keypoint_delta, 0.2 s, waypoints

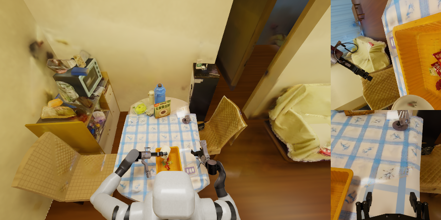R 274 1088 541, -18 59 78, 98 2 21, 71. L 14 1074 498, 90 38 22, -42 89 18, 7. Camera 1254, 1 74 68, 100 -1 0

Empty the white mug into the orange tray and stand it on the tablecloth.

R500500500500500500500500500 L479487500501501493494512506
